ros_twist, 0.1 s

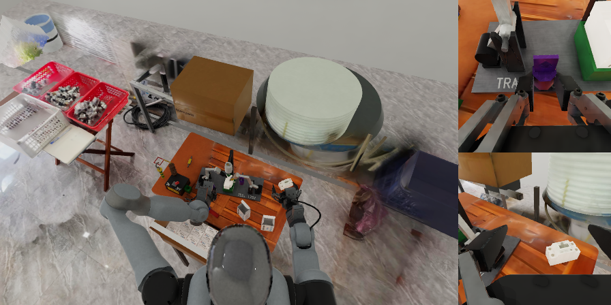R 542 -217 144, 95 14 -26, 15 -99 1, 98. L 571 140 29, 75 -15 -65, -19 -98 0, 26. Camera -110 4 1338, 57 3 -82, 3 -100 -2

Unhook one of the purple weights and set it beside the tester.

right_twist: {linear: {x: 0.000, y: 0.000, z: 0.000}, angular: {x: 0.00, y: 0.00, z: 0.00}}
right_gripper: {position: 0.098}
left_twist: {linear: {x: 0.003, y: -0.004, z: 0.005}, angular: {x: 0.00, y: 0.00, z: 0.00}}
left_gripper: {position: 0.000}
